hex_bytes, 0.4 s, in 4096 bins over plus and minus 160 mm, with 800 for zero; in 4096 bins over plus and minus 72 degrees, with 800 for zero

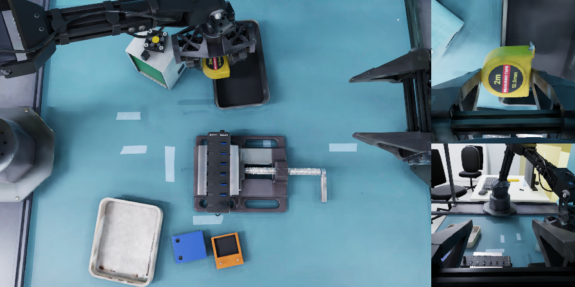R 184 484 155, -100 -3 0, 0 -3 100, 70. L -24 723 331, -1 100 -1, 99 1 15, 54. Camera 806, -3 98 22, 100 3 0

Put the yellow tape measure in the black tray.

800800800800800800018A44A1C8597FB7FD836862
